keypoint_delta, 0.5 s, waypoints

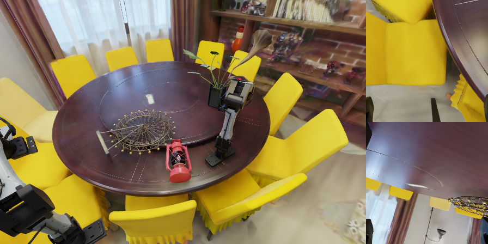R 259 678 973, -71 59 39, -27 28 -92, 95. L -627 531 416, -30 86 40, 81 2 58, 98. Camera 861, 0 65 76, 100 0 0

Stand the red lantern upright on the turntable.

R442497495487542455559542456 L500500500
